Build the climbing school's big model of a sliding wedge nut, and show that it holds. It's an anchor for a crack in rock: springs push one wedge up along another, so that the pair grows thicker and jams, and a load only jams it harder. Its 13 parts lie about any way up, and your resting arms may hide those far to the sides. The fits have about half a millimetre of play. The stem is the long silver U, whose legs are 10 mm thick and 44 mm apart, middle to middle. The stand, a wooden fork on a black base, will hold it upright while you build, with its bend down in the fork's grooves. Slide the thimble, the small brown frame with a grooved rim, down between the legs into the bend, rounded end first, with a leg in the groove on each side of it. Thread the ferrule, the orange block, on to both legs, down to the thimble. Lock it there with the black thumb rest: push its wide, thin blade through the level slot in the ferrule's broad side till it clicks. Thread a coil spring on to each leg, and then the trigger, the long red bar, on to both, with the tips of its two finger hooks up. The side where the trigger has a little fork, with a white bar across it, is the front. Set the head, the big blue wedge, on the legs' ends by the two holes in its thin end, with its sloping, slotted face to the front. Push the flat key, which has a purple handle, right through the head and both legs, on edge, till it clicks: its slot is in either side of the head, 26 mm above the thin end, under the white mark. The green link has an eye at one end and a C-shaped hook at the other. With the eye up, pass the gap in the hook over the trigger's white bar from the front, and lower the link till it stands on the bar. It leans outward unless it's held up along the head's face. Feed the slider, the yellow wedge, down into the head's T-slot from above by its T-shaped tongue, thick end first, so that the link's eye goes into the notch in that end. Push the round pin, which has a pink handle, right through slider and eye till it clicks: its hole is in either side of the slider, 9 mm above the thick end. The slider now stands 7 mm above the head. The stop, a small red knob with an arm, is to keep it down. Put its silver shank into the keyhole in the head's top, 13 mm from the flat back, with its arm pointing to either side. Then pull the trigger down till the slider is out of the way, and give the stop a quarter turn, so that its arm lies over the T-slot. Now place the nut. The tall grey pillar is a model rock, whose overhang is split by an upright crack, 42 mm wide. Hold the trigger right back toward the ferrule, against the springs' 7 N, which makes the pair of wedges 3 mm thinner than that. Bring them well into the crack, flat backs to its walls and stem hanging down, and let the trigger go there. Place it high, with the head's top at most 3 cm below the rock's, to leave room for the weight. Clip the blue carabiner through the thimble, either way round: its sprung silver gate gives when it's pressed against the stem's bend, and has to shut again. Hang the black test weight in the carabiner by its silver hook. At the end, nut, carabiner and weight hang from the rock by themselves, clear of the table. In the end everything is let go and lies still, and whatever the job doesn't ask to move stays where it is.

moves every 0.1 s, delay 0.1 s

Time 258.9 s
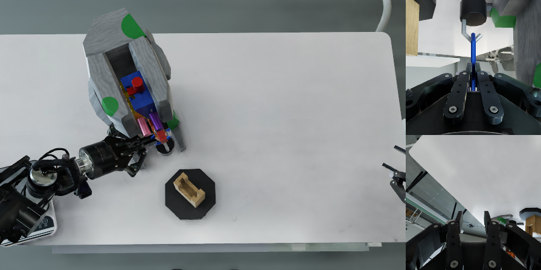C574 R599733304462574556448533421039e624649218 L471761322577547544450500587008e399694249

L500502498
L500502498
L500502498
hold
L500501499500500500520
L500501499500500500520
L500501500500500500516
hold
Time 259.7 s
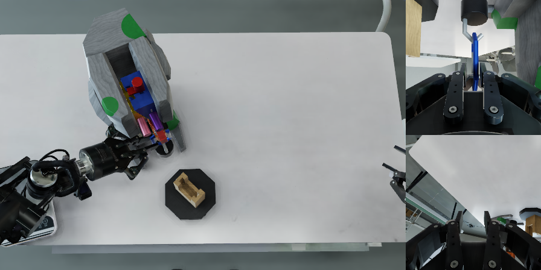C574 R599733304462574556448533421039e624649218 L471762321577547544451500587026e398694249

L498500501
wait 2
L492495497
L485490492
L479487489
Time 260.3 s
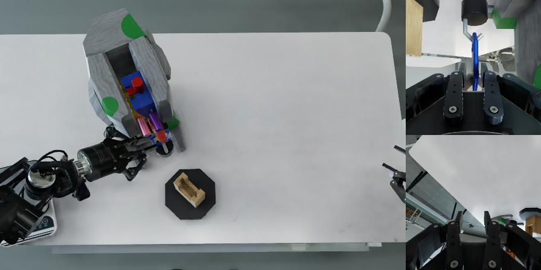C574 R599733304462574556448533421039e624649218 L468760319577547544451500587026e396692248

L479488489
L482490491
L488493494
L490494495
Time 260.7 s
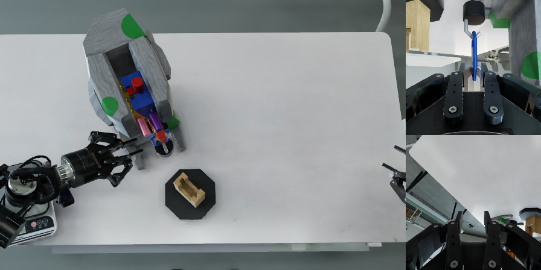C574 R599733304462574556448533421039e624649218 L462756316577547544450500587026e392688244

L491494495
L492494496
L494495497e497490500
L494495497e497490501
